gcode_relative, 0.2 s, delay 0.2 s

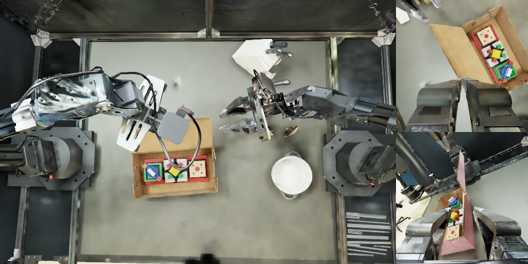R 99 -39 194, -22 95 -22, 88 9 -47, 35. L 88 109 268, -8 -28 -96, -92 39 -4, 0. Camera 4 4 860, 10 3 -99, 2 -100 -3

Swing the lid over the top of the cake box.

T1 G91 G1 X0.5 Y-0.3 Z0.7 A0.0 B0.0 C0.0 S35.8
T2 G91 G1 X11.7 Y-7.2 Z-0.1 A-0.4 B1.1 C2.7 S0.0
